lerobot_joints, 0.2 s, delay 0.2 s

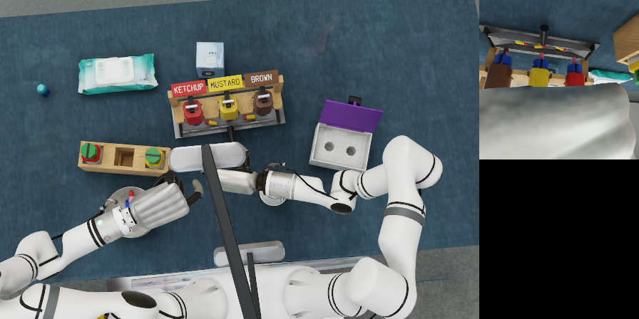R joints 61 -87 1 -99 89 -50 78, 351 35 167, 73 13 -67, -21 98 -5, 75, tips -22 82 134, -31 149 145, -32 81 87, -42 81 67, -56 83 54. L joints -29 -42 -6 -117 135 73 37, 256 132 316, 47 -33 -82, -3 -93 36, 54, tips -2 88 128, 12 138 147, 18 80 84, 35 78 77, 50 82 63. Camera 63 27 1569, 18 -2 -98, -11 -99 0
{"right_j1.pos": 60.8, "right_j2.pos": -87.5, "right_j3.pos": 0.6, "right_j4.pos": -98.5, "right_j5.pos": 88.7, "right_j6.pos": -49.7, "right_j7.pos": 78.0, "right_grip.pos": 73, "right_thumb_x.pos": -22.0, "right_thumb_y.pos": 82.0, "right_thumb_z.pos": 133.6, "right_index_x.pos": -31.4, "right_index_y.pos": 149.4, "right_index_z.pos": 145.3, "right_middle_x.pos": -32.1, "right_middle_y.pos": 80.5, "right_middle_z.pos": 86.9, "right_ring_x.pos": -42.3, "right_ring_y.pos": 81.4, "right_ring_z.pos": 67.0, "right_little_x.pos": -56.3, "right_little_y.pos": 83.4, "right_little_z.pos": 54.4, "left_j1.pos": -28.6, "left_j2.pos": -41.7, "left_j3.pos": -5.7, "left_j4.pos": -116.9, "left_j5.pos": 134.5, "left_j6.pos": 73.1, "left_j7.pos": 37.0, "left_grip.pos": 53, "left_thumb_x.pos": -2.4, "left_thumb_y.pos": 87.5, "left_thumb_z.pos": 128.4, "left_index_x.pos": 12.1, "left_index_y.pos": 138.2, "left_index_z.pos": 146.7, "left_middle_x.pos": 18.1, "left_middle_y.pos": 80.0, "left_middle_z.pos": 84.1, "left_ring_x.pos": 35.2, "left_ring_y.pos": 78.4, "left_ring_z.pos": 77.0, "left_little_x.pos": 50.1, "left_little_y.pos": 82.2, "left_little_z.pos": 63.3}

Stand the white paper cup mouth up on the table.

{"right_j1.pos": 59.6, "right_j2.pos": -79.4, "right_j3.pos": -7.0, "right_j4.pos": -102.1, "right_j5.pos": 77.9, "right_j6.pos": -52.8, "right_j7.pos": 89.3, "right_grip.pos": 79, "right_thumb_x.pos": -21.9, "right_thumb_y.pos": 82.4, "right_thumb_z.pos": 133.3, "right_index_x.pos": -31.5, "right_index_y.pos": 148.8, "right_index_z.pos": 145.3, "right_middle_x.pos": -32.1, "right_middle_y.pos": 80.5, "right_middle_z.pos": 86.9, "right_ring_x.pos": -42.3, "right_ring_y.pos": 81.4, "right_ring_z.pos": 67.0, "right_little_x.pos": -56.3, "right_little_y.pos": 83.4, "right_little_z.pos": 54.4, "left_j1.pos": -28.6, "left_j2.pos": -41.7, "left_j3.pos": -5.7, "left_j4.pos": -116.9, "left_j5.pos": 134.5, "left_j6.pos": 73.1, "left_j7.pos": 37.0, "left_grip.pos": 59, "left_thumb_x.pos": -2.4, "left_thumb_y.pos": 87.6, "left_thumb_z.pos": 128.3, "left_index_x.pos": 12.1, "left_index_y.pos": 137.7, "left_index_z.pos": 146.7, "left_middle_x.pos": 18.1, "left_middle_y.pos": 80.0, "left_middle_z.pos": 84.1, "left_ring_x.pos": 35.2, "left_ring_y.pos": 78.4, "left_ring_z.pos": 77.0, "left_little_x.pos": 50.1, "left_little_y.pos": 82.2, "left_little_z.pos": 63.3}
